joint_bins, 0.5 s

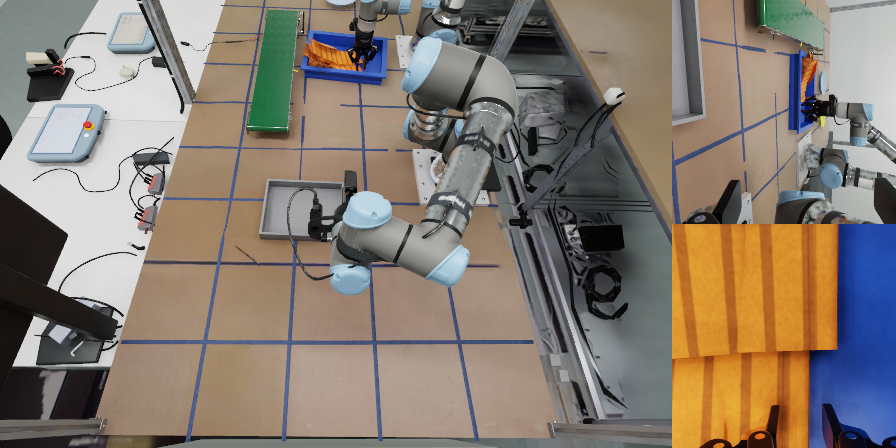R joints 93 -95 146 -143 -90 80, 308 -227 29, -1 0 -100, -97 -24 1, 32. L joints -27 -121 -67 -149 66 80, 407 640 311, -1 -94 -34, 0 -34 94, 88. Camera 469 1155 1027, -4 -49 -87, -100 1 4

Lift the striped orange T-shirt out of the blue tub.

128 131 129 124 128 128 90 128 128 128 128 128 128 255
